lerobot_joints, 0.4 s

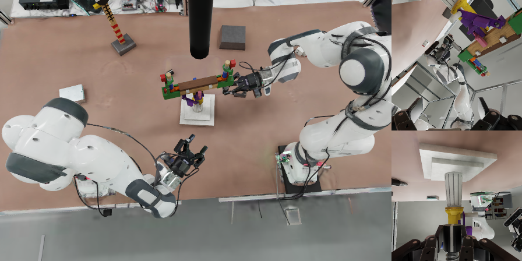R joints -8 11 26 -149 91 111 23, 321 -164 180, -17 95 -25, -98 -18 0, 28. L joints -83 17 -30 -147 115 83 65, 51 -20 262, 73 -67 11, 42 58 70, 84. Camera -177 11 1164, 29 -1 -96, -6 -100 0
{"right_j1.pos": -7.7, "right_j2.pos": 10.6, "right_j3.pos": 26.4, "right_j4.pos": -148.6, "right_j5.pos": 90.8, "right_j6.pos": 111.1, "right_j7.pos": 22.6, "right_grip.pos": 33, "left_j1.pos": -82.6, "left_j2.pos": 17.0, "left_j3.pos": -30.1, "left_j4.pos": -146.6, "left_j5.pos": 114.7, "left_j6.pos": 83.0, "left_j7.pos": 65.2, "left_grip.pos": 100}

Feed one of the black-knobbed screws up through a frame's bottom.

{"right_j1.pos": -7.1, "right_j2.pos": 10.1, "right_j3.pos": 26.1, "right_j4.pos": -148.5, "right_j5.pos": 91.0, "right_j6.pos": 111.4, "right_j7.pos": 22.8, "right_grip.pos": 0, "left_j1.pos": -82.6, "left_j2.pos": 17.0, "left_j3.pos": -30.1, "left_j4.pos": -146.6, "left_j5.pos": 114.7, "left_j6.pos": 83.0, "left_j7.pos": 65.2, "left_grip.pos": 100}
